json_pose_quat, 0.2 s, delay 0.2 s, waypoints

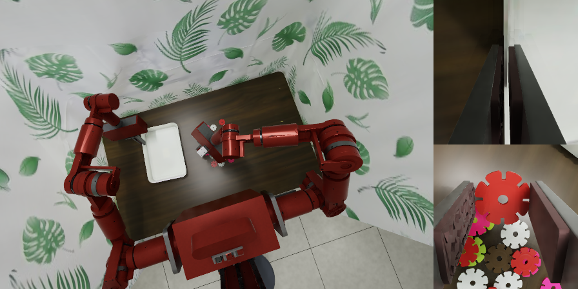R 305 3 93, 0 38 -93, 88 44 18, 30. L 433 260 36, -35 -13 -93, -8 -98 16, 2. Camera 201 -28 926, 13 -5 -99, -30 -95 1
{"right": {"position": [0.305, 0.003, 0.093], "rotation": [0.099, -0.503, -0.843, -0.164], "gripper": 0.030}, "left": {"position": [0.433, 0.260, 0.036], "rotation": [0.074, 0.980, -0.055, -0.176], "gripper": 0.002}}

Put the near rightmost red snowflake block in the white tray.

{"right": {"position": [0.294, 0.159, 0.076], "rotation": [0.152, -0.388, -0.873, -0.253], "gripper": 0.024}, "left": {"rotation": [0.073, 0.980, -0.060, -0.174], "gripper": 0.000}}
